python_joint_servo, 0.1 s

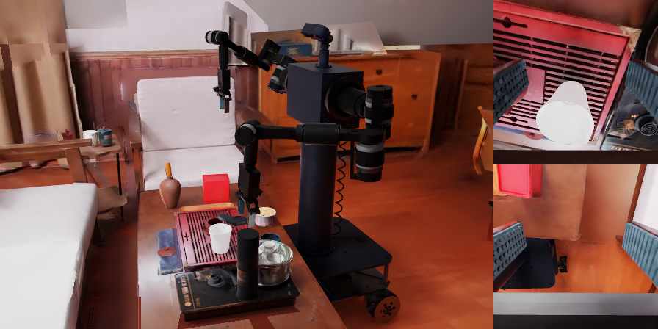R joints 30 2 -112 105 116 32, 287 -438 389, 1 4 -100, -6 -100 -4, 84. L joints 4 40 -89 90 -82 -42, 441 287 168, 4 -8 -100, -5 100 -9, 83. Camera 945 1679 919, -32 -88 -34, -94 34 0
right.servo_j([0.524, 0.042, -1.959, 1.835, 2.017, 0.560])
right.gripper.move(0.084)
left.servo_j([0.073, 0.706, -1.545, 1.578, -1.425, -0.730])
left.gripper.move(0.083)

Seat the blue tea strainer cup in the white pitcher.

left.servo_j([0.116, 0.685, -1.691, 1.637, -1.443, -0.501])
left.gripper.move(0.084)
